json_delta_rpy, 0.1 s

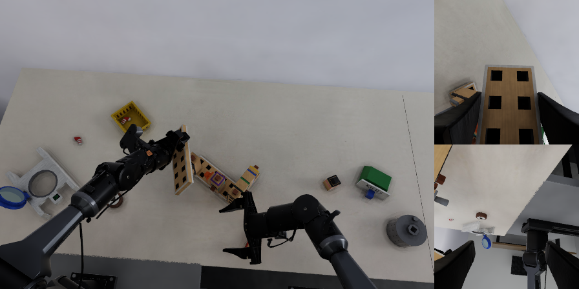R 172 -61 179, -6 76 -65, -98 -16 -9, 86. L 387 87 198, 64 -41 -65, 37 -58 73, 63. Camera 71 -36 966, 39 2 -92, 6 -100 0

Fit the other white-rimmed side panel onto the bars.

{"right": {"position": {"x": 3.5, "y": 1.5, "z": 2.8}, "rotation": {"roll": 2.1, "pitch": 1.2, "yaw": -1.9}, "grip": 0.88}, "left": {"position": {"x": -15.3, "y": -11.6, "z": -0.2}, "rotation": {"roll": -4.4, "pitch": 5.1, "yaw": 1.3}, "grip": 0.22}}
